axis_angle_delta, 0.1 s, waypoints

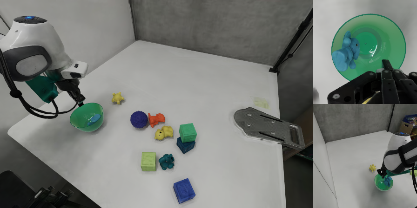R 511 254 143, 1 11 -99, 22 97 11, 0. Camera 294 -259 584, 60 34 -73, 45 -89 -4

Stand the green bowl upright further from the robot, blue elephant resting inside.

position: -0.1 0.9 0.0; rotation: 0.10 0.50 -0.86 0.4; gripper: 3.9
